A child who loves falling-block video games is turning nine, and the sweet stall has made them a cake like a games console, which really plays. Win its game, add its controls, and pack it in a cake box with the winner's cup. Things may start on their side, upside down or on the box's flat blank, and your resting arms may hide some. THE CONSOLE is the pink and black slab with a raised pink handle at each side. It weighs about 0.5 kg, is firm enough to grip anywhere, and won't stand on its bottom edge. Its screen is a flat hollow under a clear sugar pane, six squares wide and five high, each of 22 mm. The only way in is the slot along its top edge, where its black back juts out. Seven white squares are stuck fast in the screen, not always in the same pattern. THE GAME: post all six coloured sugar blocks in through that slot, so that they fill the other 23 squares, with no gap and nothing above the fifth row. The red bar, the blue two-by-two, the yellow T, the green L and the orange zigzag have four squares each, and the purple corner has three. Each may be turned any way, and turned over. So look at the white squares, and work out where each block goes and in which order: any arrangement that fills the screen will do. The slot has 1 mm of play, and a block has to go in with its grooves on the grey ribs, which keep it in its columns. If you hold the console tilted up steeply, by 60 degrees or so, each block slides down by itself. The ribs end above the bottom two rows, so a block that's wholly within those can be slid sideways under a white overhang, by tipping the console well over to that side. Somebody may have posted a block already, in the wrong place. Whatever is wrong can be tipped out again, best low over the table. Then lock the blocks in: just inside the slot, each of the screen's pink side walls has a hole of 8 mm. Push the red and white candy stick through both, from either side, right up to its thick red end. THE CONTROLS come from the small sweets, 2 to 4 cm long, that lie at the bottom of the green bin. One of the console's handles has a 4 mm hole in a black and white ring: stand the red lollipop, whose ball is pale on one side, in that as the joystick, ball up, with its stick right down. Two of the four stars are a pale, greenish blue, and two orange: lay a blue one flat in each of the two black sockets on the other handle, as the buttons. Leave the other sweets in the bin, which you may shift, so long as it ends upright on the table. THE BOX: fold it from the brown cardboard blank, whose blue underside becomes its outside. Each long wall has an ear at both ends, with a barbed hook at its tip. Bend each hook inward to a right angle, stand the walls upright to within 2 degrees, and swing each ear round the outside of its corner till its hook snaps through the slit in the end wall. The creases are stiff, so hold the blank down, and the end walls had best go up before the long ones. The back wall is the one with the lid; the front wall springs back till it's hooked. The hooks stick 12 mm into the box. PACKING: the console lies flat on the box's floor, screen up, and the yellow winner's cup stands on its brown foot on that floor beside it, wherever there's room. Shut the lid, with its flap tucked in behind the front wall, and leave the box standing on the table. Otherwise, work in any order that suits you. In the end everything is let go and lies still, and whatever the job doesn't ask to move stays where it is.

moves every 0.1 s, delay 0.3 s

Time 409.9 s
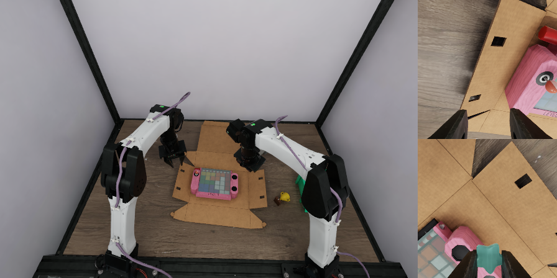C547 R540672367516597517571501429016 L468673370512598486597492523030

R484522501500492498500 L477496506508521503500
R491523503501496500500 L476497506509523503500
R495518503502497500500 L474497505509527503500
R498517500 L472495506510529503500
R499511499 L472495508511530503500
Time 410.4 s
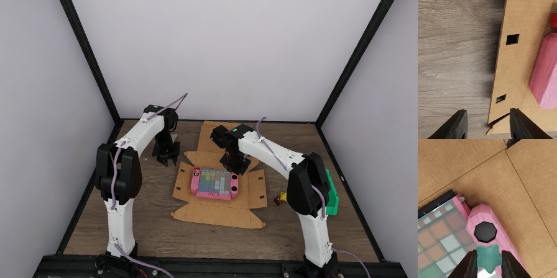C547 R529678367515597517580498440016 L462672370508599489600491498030

R499508499 L472496507510530503500
R501508498 L479497507509522503500
R501508497 L480497508508521503500
R502508497499498498500 L482498507508519503500
R501508496498498498500 L482497506507518503500
